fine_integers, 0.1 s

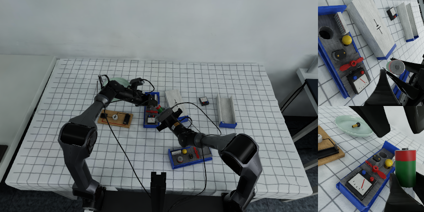R 377 20 109, 79 48 -38, 60 -74 31, 26. L 390 74 164, 17 -72 -68, -34 -69 64, 48. Camera -133 21 928, 55 2 -83, 5 -100 1
37651,2032,10933,-22725,-10787,-16833,2599,38971,7384,16368,23218,-3271,3814,4828

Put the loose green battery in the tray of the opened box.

37910,2130,11245,-22670,-10712,-16952,1866,38956,7387,16369,23219,-3271,3813,4783
